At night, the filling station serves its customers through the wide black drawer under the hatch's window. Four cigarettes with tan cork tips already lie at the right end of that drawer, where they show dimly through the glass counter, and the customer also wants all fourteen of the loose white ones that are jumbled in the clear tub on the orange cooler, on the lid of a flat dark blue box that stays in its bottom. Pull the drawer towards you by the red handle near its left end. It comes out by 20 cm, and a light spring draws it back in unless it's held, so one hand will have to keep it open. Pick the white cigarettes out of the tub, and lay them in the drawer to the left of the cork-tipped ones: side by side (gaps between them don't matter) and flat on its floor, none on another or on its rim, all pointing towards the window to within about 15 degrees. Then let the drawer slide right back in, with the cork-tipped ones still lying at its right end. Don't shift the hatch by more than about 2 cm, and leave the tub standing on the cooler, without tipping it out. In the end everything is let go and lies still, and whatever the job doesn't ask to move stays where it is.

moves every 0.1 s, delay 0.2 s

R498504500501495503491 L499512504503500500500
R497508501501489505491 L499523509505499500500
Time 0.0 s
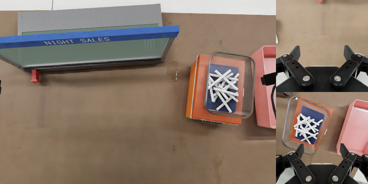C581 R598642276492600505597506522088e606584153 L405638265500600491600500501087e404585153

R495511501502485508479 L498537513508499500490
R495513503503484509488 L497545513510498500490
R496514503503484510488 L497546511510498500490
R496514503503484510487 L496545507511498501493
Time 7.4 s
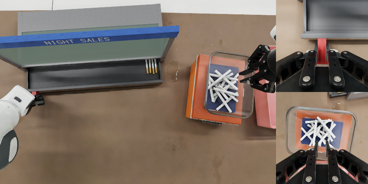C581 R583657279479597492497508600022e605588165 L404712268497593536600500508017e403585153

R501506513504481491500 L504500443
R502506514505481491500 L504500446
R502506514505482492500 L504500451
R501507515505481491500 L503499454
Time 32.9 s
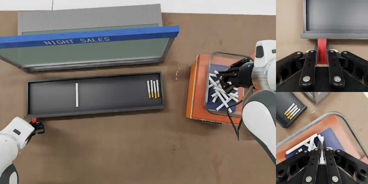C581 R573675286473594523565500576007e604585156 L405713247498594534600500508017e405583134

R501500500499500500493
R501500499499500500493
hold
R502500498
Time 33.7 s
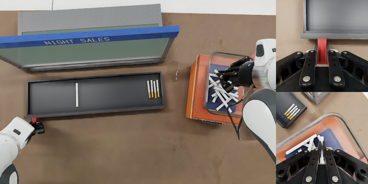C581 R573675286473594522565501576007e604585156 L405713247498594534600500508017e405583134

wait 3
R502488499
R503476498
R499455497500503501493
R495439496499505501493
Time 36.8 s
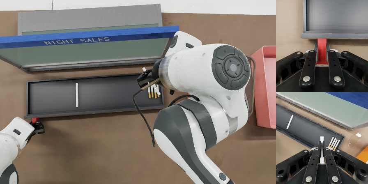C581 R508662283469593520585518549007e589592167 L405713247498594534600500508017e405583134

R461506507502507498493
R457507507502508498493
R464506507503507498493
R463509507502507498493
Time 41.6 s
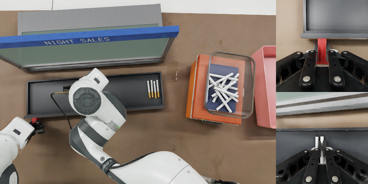C581 R447714282472592526596528507007e552634185 L405713247498594534600500508017e405583134

R502499498
R501499498
R501498498
R501498499
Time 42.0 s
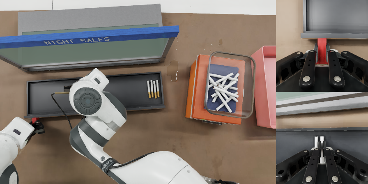C581 R447715282472592526596528507007e552634185 L405713247498594534600500508017e405583134

R501498499
R501498499
hold
hold
hold
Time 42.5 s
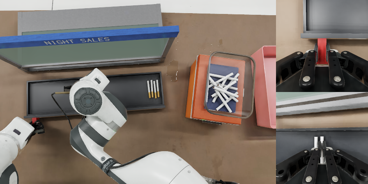C581 R448714282472592526596528507007e552634185 L405713247498594534600500508017e405583134

hold
hold
hold
hold
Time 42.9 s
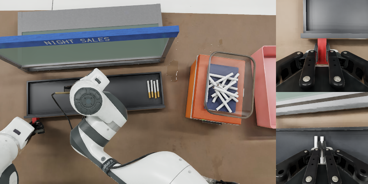C581 R448714282471592526596528507007e552634185 L405713247498594534600500508017e405583134

hold
R500500500499499500514
R500500500499499500507
R500500500500499500507
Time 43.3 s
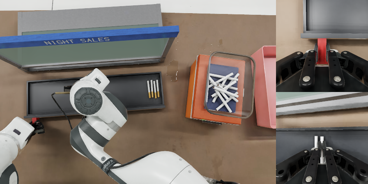C581 R448714282471592526596528507007e552634185 L405713247498594534600500508017e405583134

hold
hold
hold
hold
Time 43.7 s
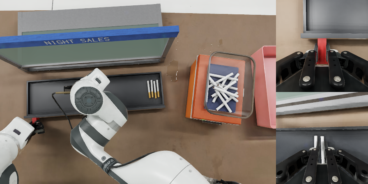C581 R448715282471592525596528506014e552634186 L405713247498594534600500508017e405583134

hold
hold
hold
hold
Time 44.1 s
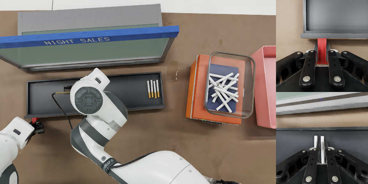C581 R448714282471592525596528507014e552634186 L405713247498594534600500508017e405583134

hold
R503489500
R506477501
R512462501499508500500
R519452500498516500500
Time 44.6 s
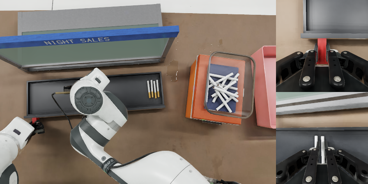C581 R447711282470592526596529508014e553631185 L405713247498594534600500508017e405583134

R528448499497523500500
R533449497497528499500
R539453495498530499500
R542456494498531499500
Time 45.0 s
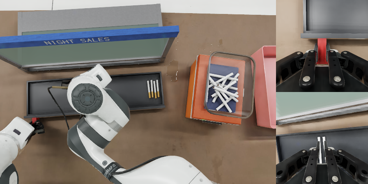C581 R453695283474592529595530488014e556623182 L405713247498594534600500508017e405583134

R547460493498531499500
R552462492498531499500
R557464492498530500500
R561466491498530500500
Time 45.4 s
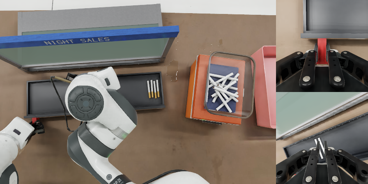C581 R463683283482593533588530464014e559614176 L405713247498594534600500508017e405583134

R559471490498528500500
R556476489499525500500
R551480489499523500500
R550484489499521500500
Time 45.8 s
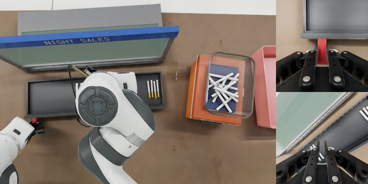C581 R480673283491593535575529441014e566604171 L405713247498594534600500508017e405583134

R549485489499521500500
R550485490499520500500
R538488491500516500500
R538488491500515501500
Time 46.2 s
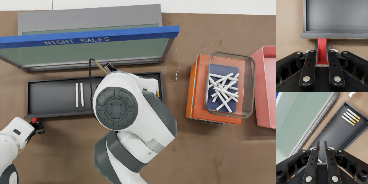C581 R496667281499594534561528426014e572597166 L405713247498594534600500508017e405583134

R540489491500516501500
R545488491500518501500
R538489492500515500500
R539488491500515500505
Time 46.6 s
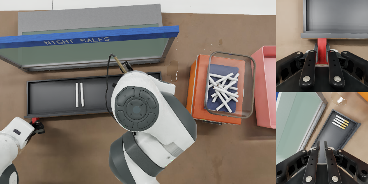C581 R506665280502594533551528419014e577594163 L405713247498594534600500508017e405583134

R540489491500517500505
R545488491500519501505
R536490493501515501500
R537490493501516501500
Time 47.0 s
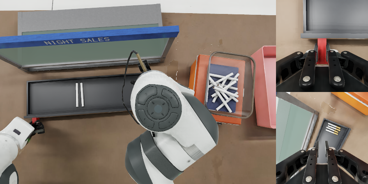C581 R519662278508595531537526411019e583590160 L405713247498594534600500508017e405583134

R540491493501517501500
R545491493500519501500
R549491493500521501500
R551491493500522501500
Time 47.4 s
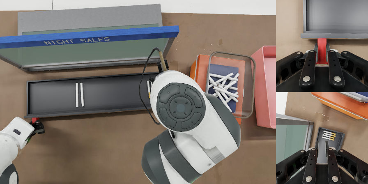C581 R531660277512595529523526406019e589588157 L405713247498594534600500508017e405583134

R547492494500521501500
R547494494501521501500
R548495495501522501500
R543496495501520501500
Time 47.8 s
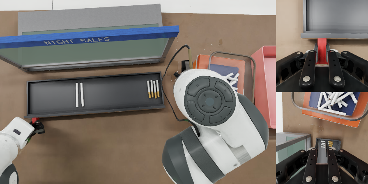C581 R545658275517595525503524403019e594586155 L405713247498594534600500508017e405583134

R541497495501520501500
R536497496501518501500
R532498497501517501500
R527498498501515501500
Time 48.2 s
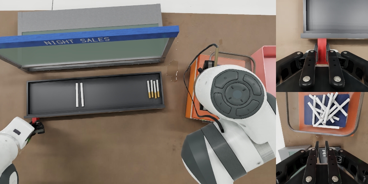C581 R557659274521596520486523404019e597585153 L405713247498594534600500508017e405583134

R520497498501512501500
R517497499501510500500
R514497499502509500500
R513497499502508500500
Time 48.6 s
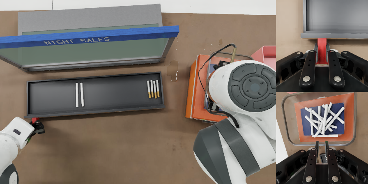C581 R563659274522596517476523406019e599585153 L405713247498594534600500508017e405583134

R513497499502508500500
R513497499502508500500
R514497499501508501500
R512496499501507501500
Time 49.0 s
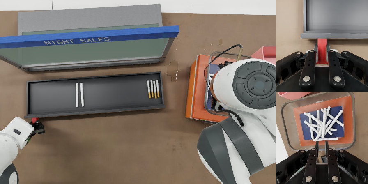C581 R566660273523596516472523407019e599585153 L405713247498594534600500508017e405583134

R509496500502506500500
R505495500502504500500
R503496500502503500500
R503495500502503500500
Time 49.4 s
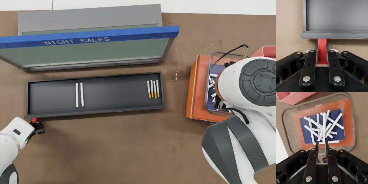C581 R568660273523596515468522408019e600585153 L405713247498594534600500508017e405583134

R503495500502503500500
R502496500
R502497499
hold
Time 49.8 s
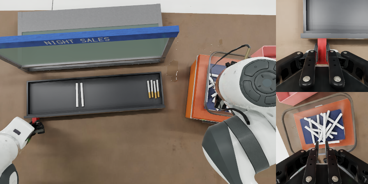C581 R569659273524596516466524409019e600584152 L405713247498594534600500508017e405583134

hold
hold
hold
hold
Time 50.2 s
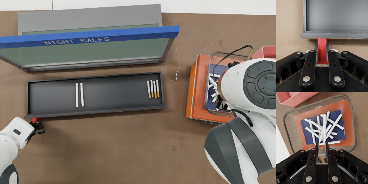C581 R569659273524596516466524409019e601584152 L405713247498594534600500508017e405583134

hold
hold
hold
hold
hold
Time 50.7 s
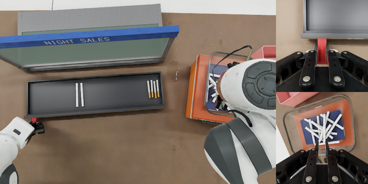C581 R569659273524596516466524409019e601584152 L405713247498594534600500508017e405583134

R499510501
R499519501
R499519502
R499522503
R500521504
R500521506
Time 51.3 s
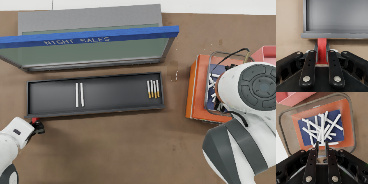C581 R569663272524596516466523409019e601584152 L405713247498594534600500508017e405583134

R500517506
R501515507
R501513508
R502512509
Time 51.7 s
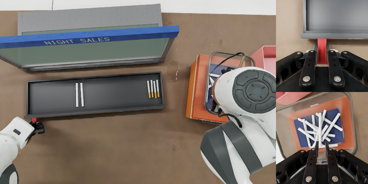C581 R569668271523596516466523409019e601584152 L405713247498594534600500508017e405583134

R502512510
R503513510
R503513511
R502511511
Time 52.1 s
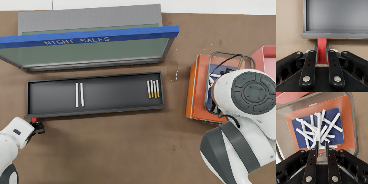C581 R569670271523596516466523409019e601584152 L405713247498594534600500508017e405583134

R502509511
R501507511
R501506511
R502505510
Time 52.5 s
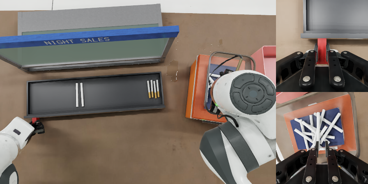C581 R569671271523596516466523409019e601584152 L405713247498594534600500508017e405583134

R502506510
R502505510
R501504508
R500501505500500500481
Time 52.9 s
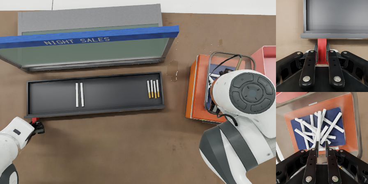C581 R570673272523596516466524409019e600585153 L405713247498594534600500508017e405583134

R498498503500500500481
R498496501500500500481
R498497499
R499499498
